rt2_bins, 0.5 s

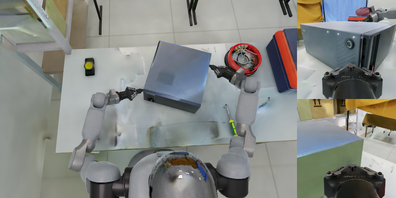R 651 -361 96, 71 57 -41, 63 -78 0, 0. L 513 79 67, 32 -90 -30, -94 -34 0, 0. Camera 65 59 1228, 31 -1 -95, -5 -100 -1

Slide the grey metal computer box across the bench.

0 132 137 138 130 125 131 255 122 117 134 123 125 122 255
